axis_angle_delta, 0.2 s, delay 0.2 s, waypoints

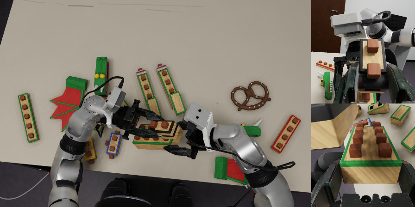R 251 -58 160, 6 79 -61, 91 -30 -30, 64. L 254 -25 241, -23 -96 16, -95 26 18, 31. Camera 99 -30 919, 30 3 -95, 9 -100 0

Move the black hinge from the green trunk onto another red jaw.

right position: 0.0 0.3 1.2; rotation: 0.68 -0.69 0.27 4.9; gripper: 2.3
left position: 0.3 0.1 -0.4; rotation: 0.80 0.61 0.02 3.4; gripper: 0.0
